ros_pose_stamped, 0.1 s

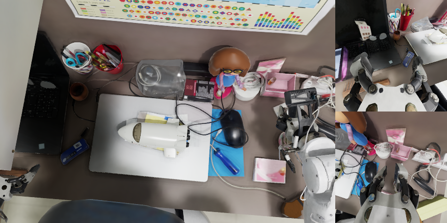R 449 -362 162, 74 18 -65, 24 -97 0, 22. L 255 350 147, 93 -24 -28, -25 -97 -2, 109. Camera 203 -59 1029, 23 2 -97, 9 -100 0
right_pose: {position: {x: 0.4493, y: -0.3625, z: 0.1622}, orientation: {x: -0.901, y: -0.109, z: -0.417, w: 0.051}}
right_gripper: {position: 0.0219}
left_pose: {position: {x: 0.2546, y: 0.3500, z: 0.1473}, orientation: {x: 0.792, y: -0.108, z: 0.597, w: 0.069}}
left_gripper: {position: 0.1087}

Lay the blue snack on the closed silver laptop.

right_pose: {position: {x: 0.4493, y: -0.3625, z: 0.1622}, orientation: {x: -0.901, y: -0.109, z: -0.416, w: 0.050}}
right_gripper: {position: 0.0221}
left_pose: {position: {x: 0.2592, y: 0.3368, z: 0.1402}, orientation: {x: 0.809, y: -0.137, z: 0.567, w: 0.074}}
left_gripper: {position: 0.0670}
